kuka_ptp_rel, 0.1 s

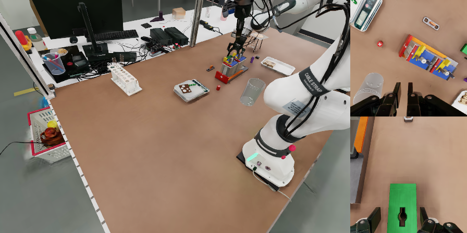R joints 23 52 6 -83 32 140 -91, 633 -109 20, -5 46 -89, 100 6 -2, 66. L joints -65 -2 36 -117 -15 117 -56, 466 219 313, -6 -24 -97, 58 -80 16, 16. Camera 4 1103 672, 47 -47 -75, -64 -76 8

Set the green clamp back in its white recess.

R: PTP_REL {A1 -0.17, A2 -0.39, A3 0.14, A4 -0.52, A5 0.20, A6 0.04, A7 -0.27}
R: GRIP(26.7)
L: GRIP(16.0)
